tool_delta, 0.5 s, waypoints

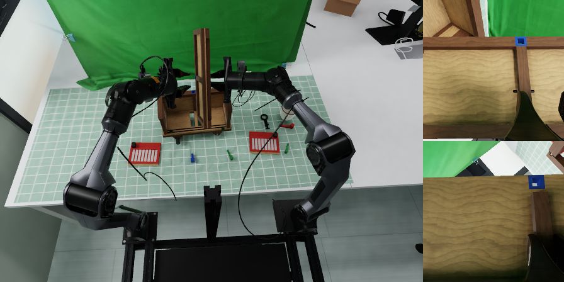R -11 607 563, -93 25 27, 3 78 -63, 14. L -79 576 530, 56 51 65, -2 -78 63, 31. Camera 951, 1 88 48, 100 -1 0

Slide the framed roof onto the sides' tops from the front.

R487491497502497497486 L500506498498500501501
